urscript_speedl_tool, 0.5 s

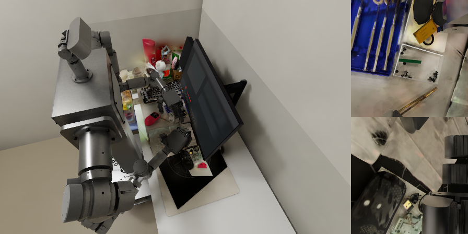R 22 913 464, 13 96 26, -93 20 -30, 30, tips -62 -71 134, -65 -107 130, -41 -123 129, -6 -90 64. L -39 928 663, -28 95 -13, 84 17 -52, 99, tips -60 61 142, -82 170 130, -62 199 127, -11 105 33. Camera 973, 0 82 57, 100 0 0

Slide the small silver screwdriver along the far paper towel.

speedl(in_tool([-0.008, -0.003, 0.006, 0.01, 0.03, 0.01]), a=5) # right
rq_move(191) # right
set_thumb([0.000, 0.000, 0.000]) # right
set_index([0.000, 0.000, 0.000]) # right
set_middle([0.000, 0.000, 0.000]) # right
set_ring([0.000, 0.000, 0.000]) # right
speedl(in_tool([0.026, -0.009, 0.014, 0.00, -0.03, -0.05]), a=5) # left
rq_move(59) # left
set_thumb([0.000, 0.000, 0.000]) # left
set_index([0.000, 0.000, 0.000]) # left
set_middle([0.000, 0.000, 0.000]) # left
set_ring([0.000, 0.000, 0.000]) # left
